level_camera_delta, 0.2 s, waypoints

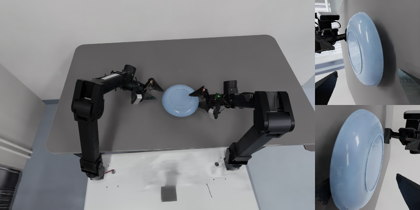R 166 773 455, -88 40 24, -39 -91 10, 90. L -17 765 484, 89 43 -13, -43 90 4, 90. Camera 843, -2 88 48, 100 2 0

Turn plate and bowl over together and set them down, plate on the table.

R498506493496496499499 L502501501501501500500
